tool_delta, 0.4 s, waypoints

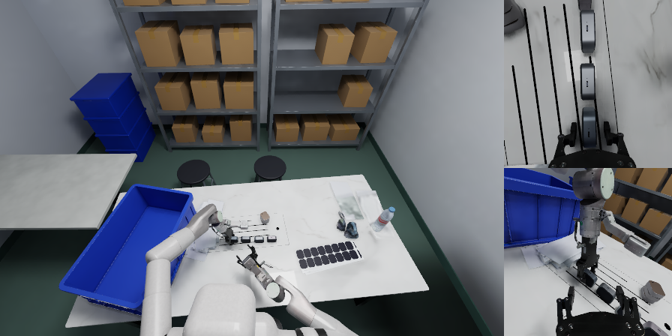R -56 1103 441, -57 25 78, 73 -29 62, 69. L -135 1218 569, 31 95 0, 0 0 -100, 45. Camera 1257, -1 73 68, 100 1 0

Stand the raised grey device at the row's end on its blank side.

R500500500500500500501 L509500473500500500501
